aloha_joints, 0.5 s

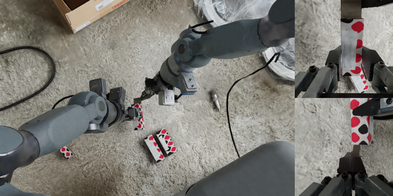R joints -7 64 -92 64 -27 22 -1, 365 -19 39, -3 60 -80, 30 77 57, 0. L joints -5 -69 105 -74 -129 22 -3, 319 22 52, -16 -39 -91, -34 -84 42, 27. Camera 140 84 1476, 15 -8 -99, -48 -88 0
[-0.083, -1.198, 1.825, -1.297, -2.246, 0.390, -0.051, 0.27, -0.120, 1.111, -1.600, 1.118, -0.473, 0.384, -0.025, 0.00]

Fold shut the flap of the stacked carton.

[-0.083, -1.198, 1.831, -1.296, -2.250, 0.389, -0.050, 0.22, -0.098, 1.095, -1.593, 1.208, -0.456, 0.334, -0.066, 0.00]
